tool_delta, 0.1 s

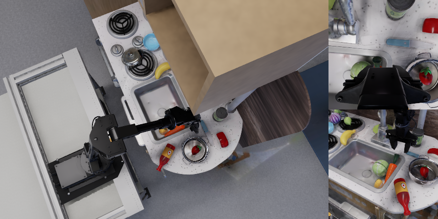R 96 927 172, 14 99 8, 49 0 -87, 32. Camera 1060, 0 97 23, 100 0 0

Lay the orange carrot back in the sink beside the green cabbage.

R503492501499502502499
